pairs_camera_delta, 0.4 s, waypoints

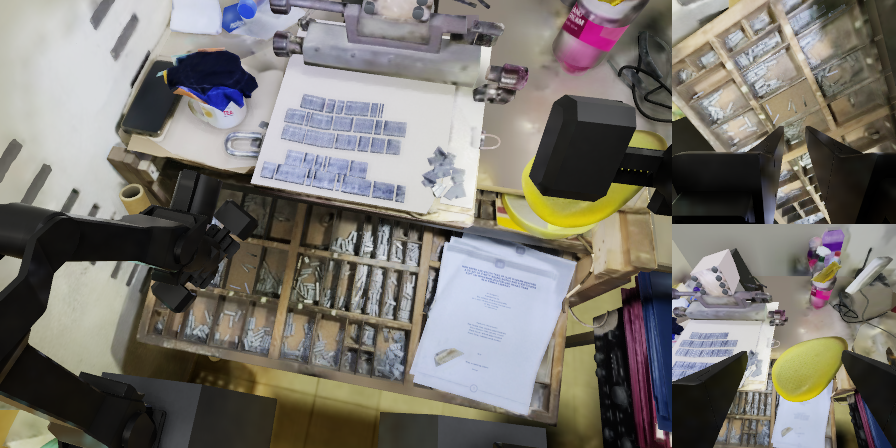R 233 -71 329, 10 -48 87, 99 13 -4, 86. L -202 61 733, 2 16 99, 63 -77 11, 20. Camera 614, 0 -40 -92

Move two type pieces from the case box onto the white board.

R: position x=+0 y=+0 z=-1 rotation rx=+0.1 ry=+0.0 rz=+0.0 grip=+1 | L: position x=+16 y=+18 z=+103 rotation rx=-2.5 ry=-0.2 rz=-6.4 grip=+1
